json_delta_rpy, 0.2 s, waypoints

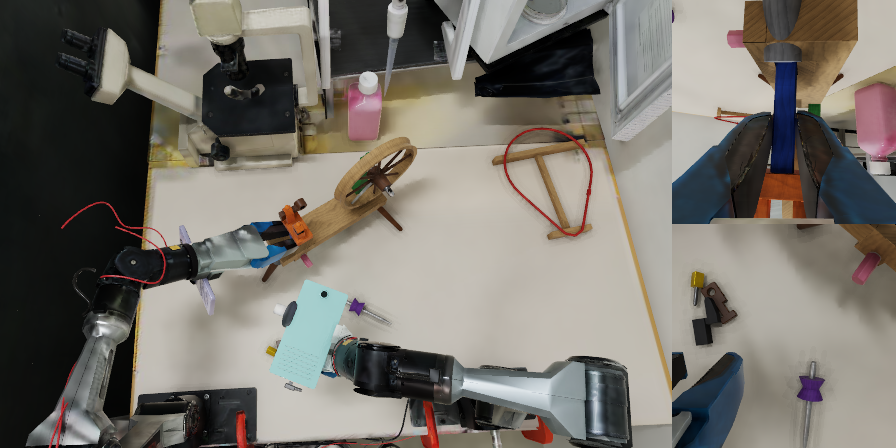R 107 11 96, 22 34 -91, 90 -43 6, 36. L 310 52 157, 31 -71 -64, 90 43 -5, 16. Camera 46 -24 984, 32 -1 -95, -7 -100 -1

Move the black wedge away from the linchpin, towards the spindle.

{"right": {"position": {"x": -40.8, "y": 13.3, "z": -27.6}, "rotation": {"roll": -9.2, "pitch": -1.0, "yaw": 6.8}, "grip": 0.27}, "left": {"position": {"x": 0.1, "y": -0.1, "z": 0.0}, "rotation": {"roll": 0.0, "pitch": -0.1, "yaw": 0.0}, "grip": 0.00}}
